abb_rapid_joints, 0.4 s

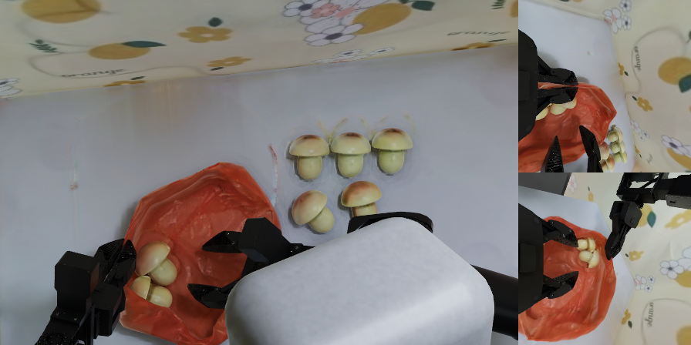R joints -10 -32 60 -126 -38 46 -6, 217 138 74, 21 76 -61, 87 -43 -24, 61. L joints 60 44 14 -143 36 30 7, 267 249 86, 66 -28 -69, -39 -92 0, 1. Camera 119 55 1105, 22 -3 -97, -14 -99 0
T_ROB_R: MoveAbsJ [-9.5,-31.9,60.4,-126.0,-37.9,45.7,-6.2], vmax, fine, tool0;
T_ROB_R: g_MoveTo 61.2;
T_ROB_L: MoveAbsJ [60.4,43.8,14.0,-143.0,36.4,29.8,6.9], vmax, fine, tool0;
T_ROB_L: g_MoveTo 1.3;

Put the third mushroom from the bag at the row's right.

T_ROB_R: MoveAbsJ [-10.9,-30.0,61.5,-123.9,-37.2,45.9,-5.2], vmax, fine, tool0;
T_ROB_L: g_MoveTo 0.0;
